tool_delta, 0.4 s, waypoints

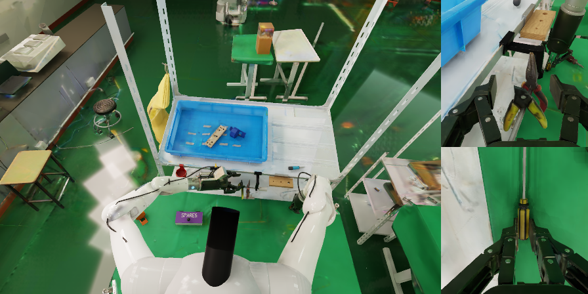R 470 1265 602, 3 98 20, -14 20 -97, 13. L 135 1005 623, 91 31 27, 26 5 -96, 65. Camera 1281, 2 76 65, 100 -3 0

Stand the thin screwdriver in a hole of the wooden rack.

R497498500501499500487 L500500500500500500501
